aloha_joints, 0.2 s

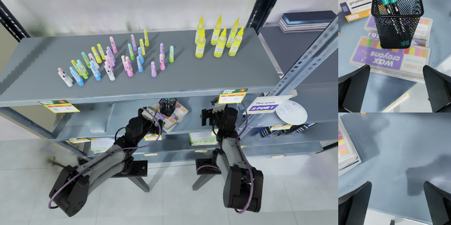R joints -10 44 9 11 -23 -10, 268 -216 90, 89 24 -39, 26 -97 0, 86. L joints -35 40 5 21 -1 0, 232 73 112, 80 -54 -24, -56 -83 0, 86. Camera -199 15 880, 52 -1 -85, -3 -100 -1
[-0.608, 0.700, 0.081, 0.373, -0.012, -0.001, 0.99, -0.172, 0.774, 0.149, 0.192, -0.400, -0.173, 0.99]

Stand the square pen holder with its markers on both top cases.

[-0.604, 0.692, 0.088, 0.342, -0.008, -0.002, 1.00, -0.172, 0.774, 0.149, 0.192, -0.400, -0.173, 1.00]
